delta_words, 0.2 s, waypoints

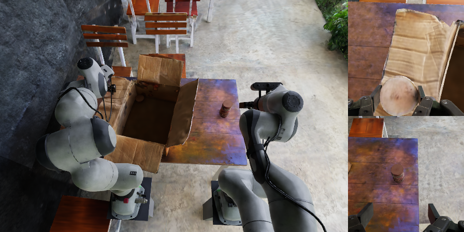R 382 843 527, 3 87 50, 100 -3 -2, 87. L -397 991 712, -3 97 25, 100 3 3, 61. Camera 1242, 0 87 49, 100 0 0

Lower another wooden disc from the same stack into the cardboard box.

R right 0 L right 40 cw 6 tipright 1 close 20
